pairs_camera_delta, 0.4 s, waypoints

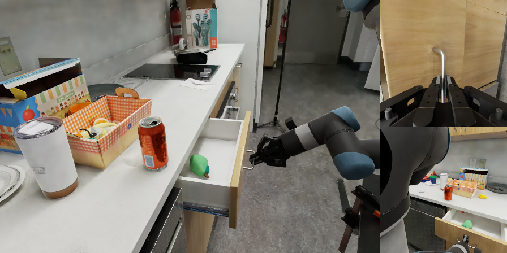R 216 107 814, -75 45 49, 60 77 22, 7. Camera 381, -5 -88 -47

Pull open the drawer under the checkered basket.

position x=+29 y=+2 z=-8 rotation rx=-0.2 ry=+0.2 rz=+0.1 grip=-7
